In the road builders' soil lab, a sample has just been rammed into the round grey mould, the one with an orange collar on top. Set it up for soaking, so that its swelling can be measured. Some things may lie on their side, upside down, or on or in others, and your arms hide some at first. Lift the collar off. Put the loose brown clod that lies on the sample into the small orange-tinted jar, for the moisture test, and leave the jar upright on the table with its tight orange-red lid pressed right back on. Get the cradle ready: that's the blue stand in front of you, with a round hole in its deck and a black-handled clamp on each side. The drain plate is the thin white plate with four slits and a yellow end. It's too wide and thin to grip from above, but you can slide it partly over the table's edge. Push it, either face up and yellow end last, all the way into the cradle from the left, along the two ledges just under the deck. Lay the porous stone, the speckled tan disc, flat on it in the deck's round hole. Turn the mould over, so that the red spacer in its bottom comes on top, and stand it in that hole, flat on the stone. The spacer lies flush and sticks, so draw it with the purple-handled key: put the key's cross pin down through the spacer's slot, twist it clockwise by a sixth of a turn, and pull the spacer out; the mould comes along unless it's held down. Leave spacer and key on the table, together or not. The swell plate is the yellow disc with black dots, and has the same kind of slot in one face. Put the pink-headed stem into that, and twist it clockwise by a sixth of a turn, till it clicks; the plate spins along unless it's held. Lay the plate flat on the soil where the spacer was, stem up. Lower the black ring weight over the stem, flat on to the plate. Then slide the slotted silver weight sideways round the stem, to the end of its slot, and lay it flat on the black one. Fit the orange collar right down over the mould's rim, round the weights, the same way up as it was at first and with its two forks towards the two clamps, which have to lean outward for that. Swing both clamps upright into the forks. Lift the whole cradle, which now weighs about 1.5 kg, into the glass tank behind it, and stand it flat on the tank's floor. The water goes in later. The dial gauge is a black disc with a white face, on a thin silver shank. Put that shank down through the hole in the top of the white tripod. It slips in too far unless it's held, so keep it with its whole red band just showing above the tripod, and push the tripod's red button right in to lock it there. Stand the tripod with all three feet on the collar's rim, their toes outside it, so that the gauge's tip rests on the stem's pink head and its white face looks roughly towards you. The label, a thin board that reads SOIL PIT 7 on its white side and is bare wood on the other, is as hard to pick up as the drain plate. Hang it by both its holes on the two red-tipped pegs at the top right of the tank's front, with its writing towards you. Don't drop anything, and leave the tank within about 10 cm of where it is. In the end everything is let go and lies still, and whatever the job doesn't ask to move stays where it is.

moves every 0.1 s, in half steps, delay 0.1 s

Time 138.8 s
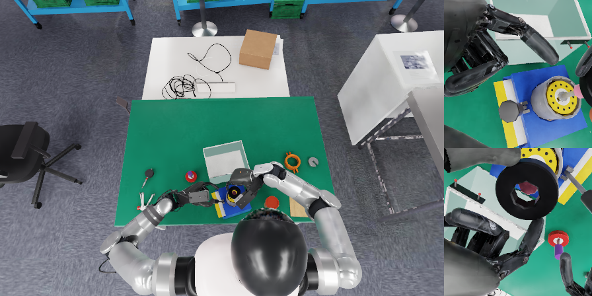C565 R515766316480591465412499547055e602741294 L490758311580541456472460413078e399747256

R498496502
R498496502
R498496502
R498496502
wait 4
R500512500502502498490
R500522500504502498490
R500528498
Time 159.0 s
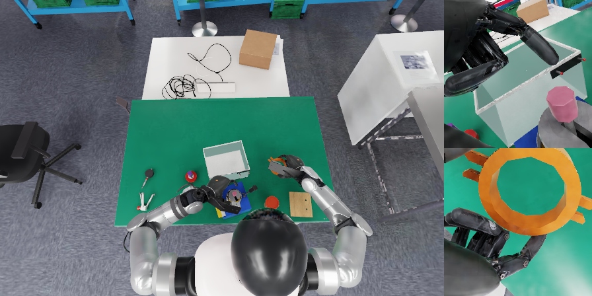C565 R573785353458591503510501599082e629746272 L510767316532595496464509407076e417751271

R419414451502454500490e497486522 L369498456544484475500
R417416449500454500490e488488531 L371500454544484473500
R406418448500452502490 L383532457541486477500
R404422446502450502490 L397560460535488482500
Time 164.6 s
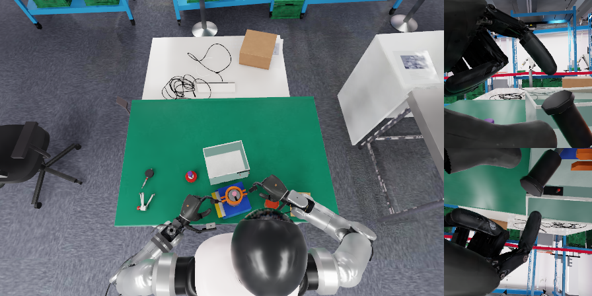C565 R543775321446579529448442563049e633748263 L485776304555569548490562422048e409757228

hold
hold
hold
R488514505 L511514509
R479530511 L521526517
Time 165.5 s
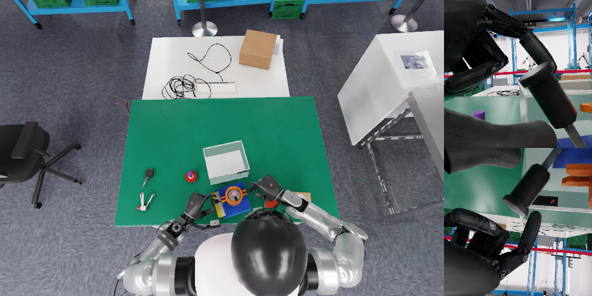C565 R538782323446579529449442563034e627752263 L490782308555569548490562422034e415761231

R502500504502500500483 L500500500502500498482e506502496
R502496506502500500486 L500494502504500498486
R502496506502500500486 L500494502502498498486
R502496506502502500486 L500494504502498500486
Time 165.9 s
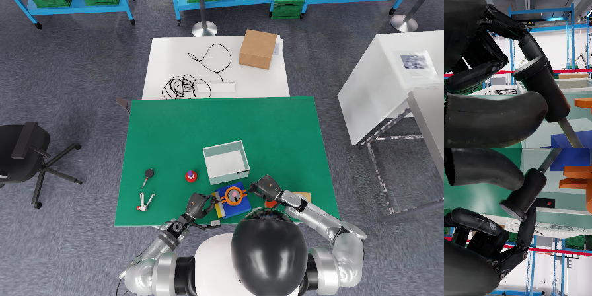C565 R538782323446579529448442563018e626752264 L490783308555569547489562422017e416761231

R502496504 L500494502
R502496504 L498494502
R502498502 L498494502
L500494502
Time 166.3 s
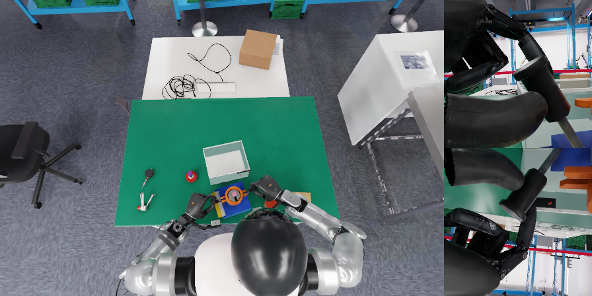C565 R538782323447579529448442563018e626752264 L490783308555569547489562422017e416761231

L500496502
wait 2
R492496499503500488490 L508494503497500510490
R484492497506500476490 L516490507491500523490
R475486492508498471490 L520486507492502531490
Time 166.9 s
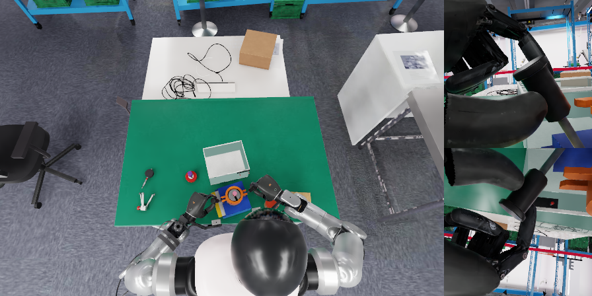C565 R538782324452582531445444563018e626752264 L491782309551573546487559421017e416761232

R471486490510496471490 L522488505492502531490
R469488490510496471490 L526490504492502531490
R467488488510496471490 L528490506492502531490e491496555
R467490488510496471490 L530490506492502531490e494494569
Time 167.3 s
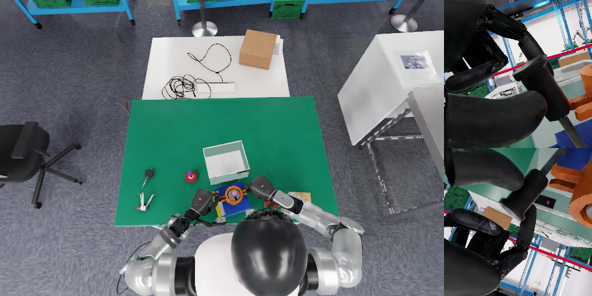C565 R534780323472588537434454559017e624751269 L495781310532586540474549416016e416761236

R465492486510496471490 L528492506492504531490
R469494488508496475490 L526492504494504524490
R473494488505496482490 L524494502495504520490
R481496489503496490490 L516494501499502510490e501492540
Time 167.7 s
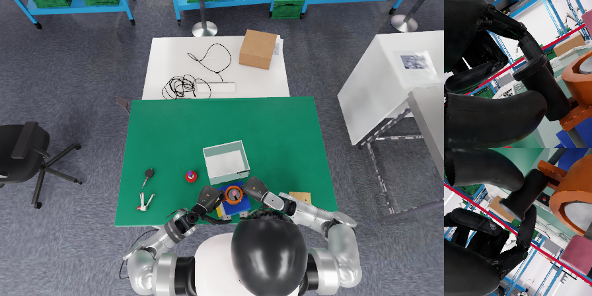C565 R530780322490590543426465557017e619751274 L499780312514593534465537414016e417761247

R486496493 L510496499e490490527
R488496493 L506496498
R490498493 L506498498
R490498493 L506498496
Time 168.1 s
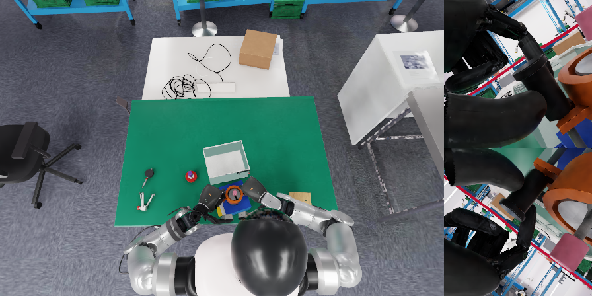C565 R529779321492590544424466556017e617751275 L500780312511593534464536414016e417760251

R490498493 L506498496
R492498493 L506498498
R492498493 L506498498
R492498495 L506498498
R492498495 L506498498
R492498495 L506498498
R492498495 L506498496
R492498495 L506498496
R492498495 L506498498
R492498495 L506498498
R492498495 L506498496
R494486492 L506486496
R494472492 L506472496
R495454488 L505452492e491490523
R497442484 L507442488e494490526
R495430488 L505430492
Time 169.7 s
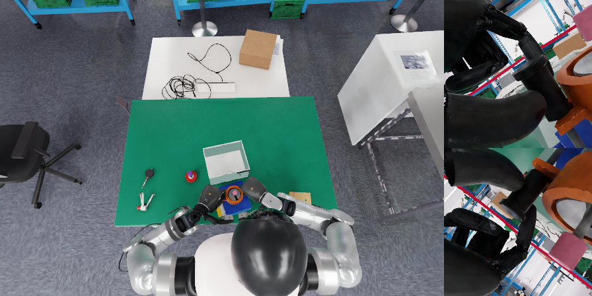C565 R529773320493590543424467556017e617750276 L500774311511594533464535413016e416759254

R494424494 L506422498
R494418500 L504418502
R494418500 L504418502
R492418501e465500520 L504418502
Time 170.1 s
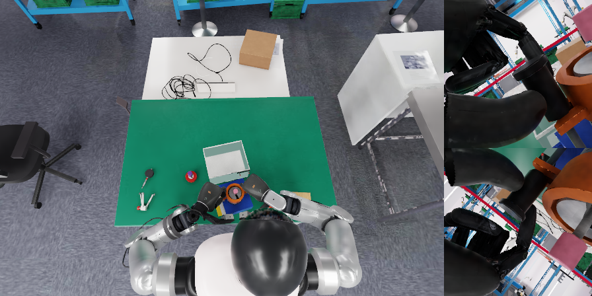C565 R529759319493590543424467556017e614749280 L501759310511594533464535414016e419758259

R492418501e459498523 L504418502
R491422513 L503420516
R490422527500500504490 L500420528502502498490
R485448553500502502490 L496448556502504498490
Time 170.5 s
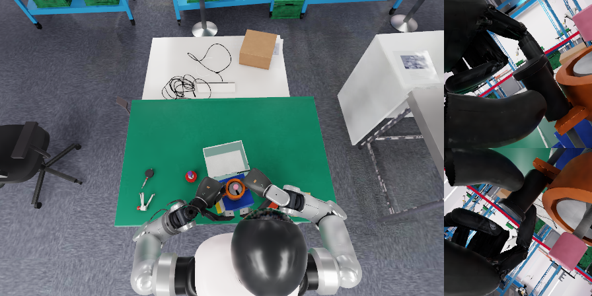C565 R528744321492590543424467556017e608747286 L500744312511594533463534414015e425757267

R483476573 L493476579502506498490
R481494579500502500490 L490494587
R481498577500502500490 L489498585500506498490
R481500577500502500490e496452538 L489500585
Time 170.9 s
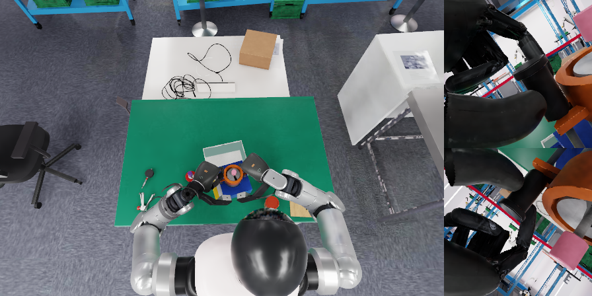C565 R526739336493590543426467558017e605740294 L498740327512594533462535415015e423750277

R481500579500502500490e492450539 L489500585500504500490
R483498579500502500490 L490498587500506500490e489454541
R481498579 L488498587
R479500578498502500490 L487498585498504498490
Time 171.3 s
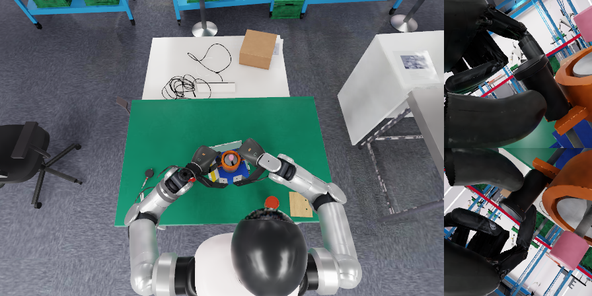C565 R524740353495590542427467560017e603731300 L496741345514594532459535416015e420742284

R481500577 L489500585498504498490
R484498563500502498490 L492498569
R485494549 L493494555500502500490
R487496523 L498496528
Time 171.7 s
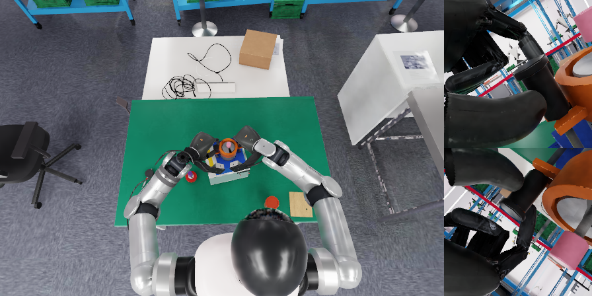C565 R522741367496591541429468562017e597725305 L493741360515594531457535416015e421735291

R492496505 L501496510
R494498496
R492498497
R492498497
R494498496
R494496496
R494496496
R494498496
R494498496
R494498496
R494498496
R494498496
R494506496498500500490 L502508502498502498490
R494516498494500498490 L502516504494502498490
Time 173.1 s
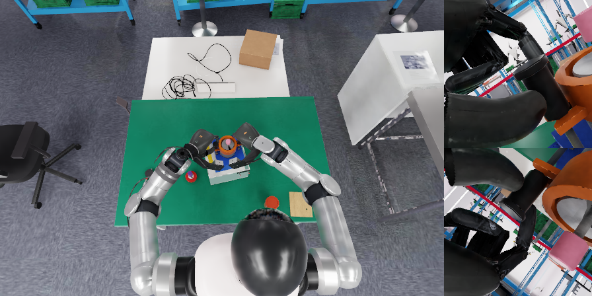C565 R521741370497591542429469563017e596723306 L493741363516594531457535417015e422734292

R494532496494500498490 L502532502494502498490
R494540496494500500490 L502542502494502498490
R494556494 L502558500
R494566494 L502566498
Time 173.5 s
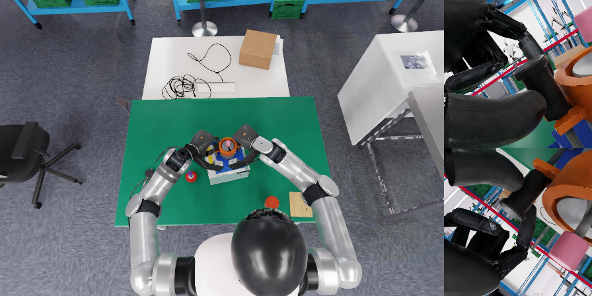C565 R522747370498592539430471565017e595725305 L493748364517595528456533416015e423735291

R494572492 L502572496
R494572492 L502572498
R494572494 L502572498
R492572493 L502572496
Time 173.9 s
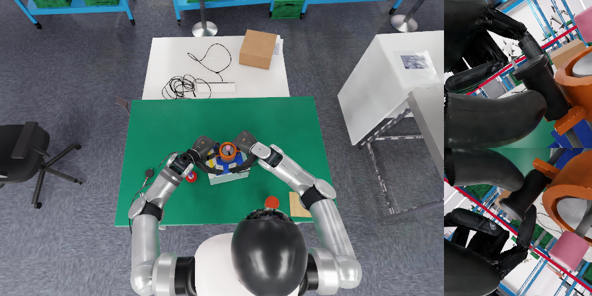C565 R522761370498592539430471565017e594730302 L493761364517595528456533416015e425739289

R492568493 L502570496
R494568492 L502568498
R494550494 L502550498
R494532492 L502534496
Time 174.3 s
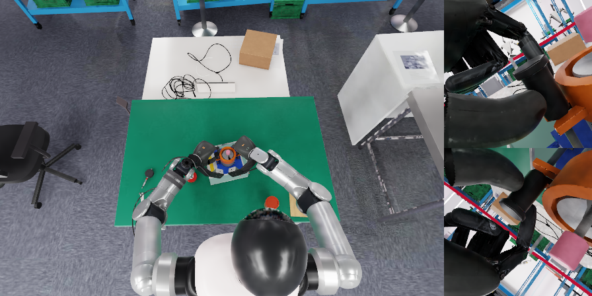C565 R522774370498592539430471565017e591734300 L493775363517595527456532416015e427743287

R492518495 L502518498
R492514495 L502516498
R492508495 L502510500
R494504494 L502504500
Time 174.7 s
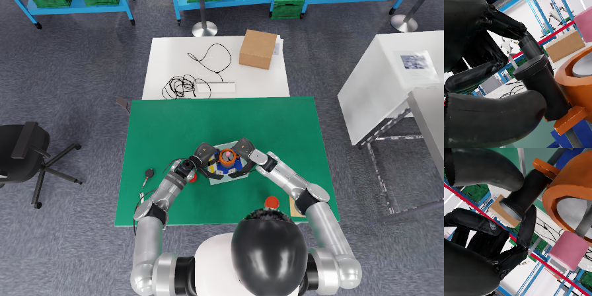C565 R522778370498592538430472565017e590735299 L493778363517595527456532416015e429744286

R492500495
R492500495
R492500495
R492500495
R492500497
R492500497
R494500494
R494498494
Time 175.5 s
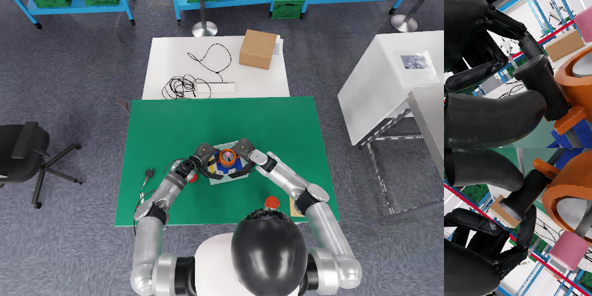C565 R522778370498592538430472565017e589735299 L493779363517595527456532416015e429744286

R494498494
R494500494
R494500494
R492498497500498500540 L502500500500500500540
R492498497500498500540 L504498502500500500540
R494500498500498500534 L500502500498500500532
R506508502498500498511 L488514499496498502511
R508482499498502496505 L488490499496498502505
